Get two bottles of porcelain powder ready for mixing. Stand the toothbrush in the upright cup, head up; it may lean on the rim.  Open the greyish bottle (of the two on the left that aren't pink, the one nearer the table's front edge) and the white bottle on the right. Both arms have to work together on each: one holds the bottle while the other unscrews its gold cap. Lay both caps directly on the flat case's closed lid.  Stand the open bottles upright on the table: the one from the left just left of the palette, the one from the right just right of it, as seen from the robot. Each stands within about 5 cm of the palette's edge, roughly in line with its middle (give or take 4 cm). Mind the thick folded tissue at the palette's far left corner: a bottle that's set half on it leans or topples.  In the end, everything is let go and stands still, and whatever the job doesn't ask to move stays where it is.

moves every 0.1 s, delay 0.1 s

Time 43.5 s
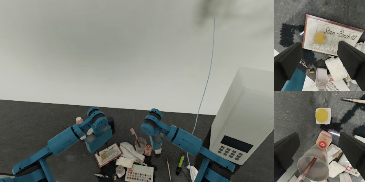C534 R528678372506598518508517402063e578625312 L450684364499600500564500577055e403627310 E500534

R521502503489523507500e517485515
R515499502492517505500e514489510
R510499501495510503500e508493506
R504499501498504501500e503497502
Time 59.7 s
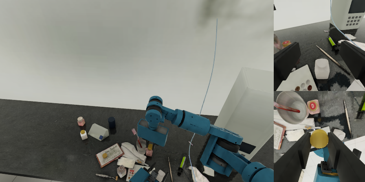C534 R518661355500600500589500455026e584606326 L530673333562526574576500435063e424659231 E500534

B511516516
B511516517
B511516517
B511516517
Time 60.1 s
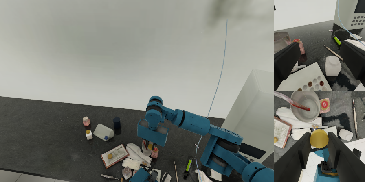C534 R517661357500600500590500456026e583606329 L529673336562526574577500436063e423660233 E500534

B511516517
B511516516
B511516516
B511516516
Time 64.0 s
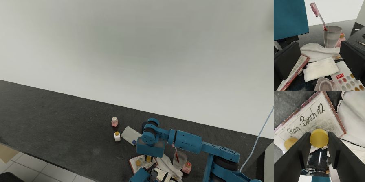C533 R516688356499600500598501481026e581616318 L529668334562526574577500436063e423654231 E500534

R502509501
R501507501
R501505500
R500503500500500500516
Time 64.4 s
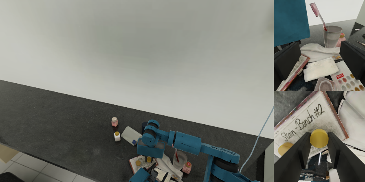C533 R517691357500600500598501481026e581616318 L529668334562526574577500436063e423654231 E500534

R500501500500500499516
R500499500500500500509
hold
R500491500
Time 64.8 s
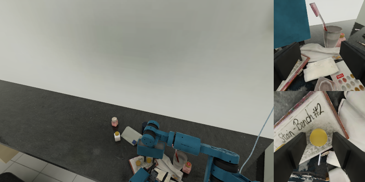C533 R517692357500600500598500481041e581616318 L529668334562526574577500436063e423654231 E500534

R500482500
R500469501500500500514
R500460501500500500514
R499475502500500500506
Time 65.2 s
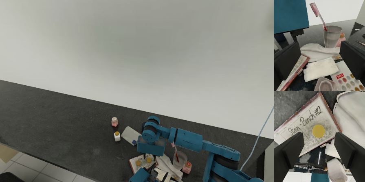C533 R517682357500600500598500481052e582614320 L529668334562526574577500436063e423654231 E500534

R499494501
hold
hold
hold
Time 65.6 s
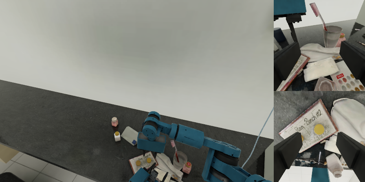C533 R517678357500600500598500481055e582612321 L529668334562526574577500436063e423654231 E500534

hold
hold
hold
hold
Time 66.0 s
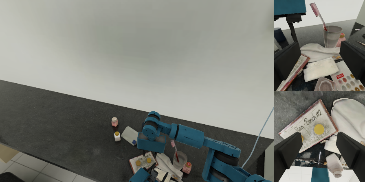C533 R517678357500600500598500481055e582612321 L529668334562526574577500436063e423654231 E500534

hold
hold
hold
hold
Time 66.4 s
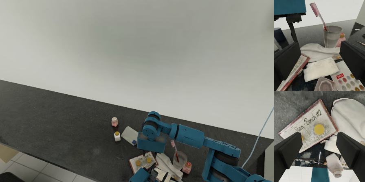C533 R517678357500600500598500481055e582612321 L529668334562526574577500436063e423654231 E500534

hold
hold
hold
hold
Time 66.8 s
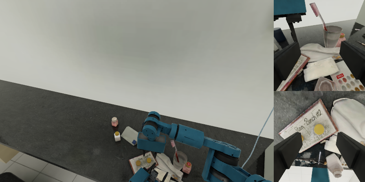C533 R517678357500600500598500481055e582612321 L529668334562526574577500436063e423654231 E500534

done
